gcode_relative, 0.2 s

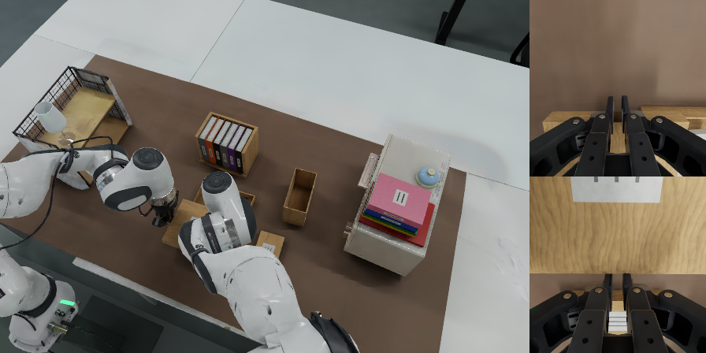R 362 -95 72, -2 -5 -100, 100 6 -2, 12. L 351 125 71, -3 4 -100, 100 5 -3, 11. Camera 5 -341 1189, 46 19 -87, 38 -93 0

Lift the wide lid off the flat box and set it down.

T1 G91 G1 X-21.4 Y1.9 Z-0.5 A0.2 B0.2 C0.1 S11.8
T2 G91 G1 X-21.6 Y1.8 Z-0.5 A0.0 B0.2 C0.2 S11.7
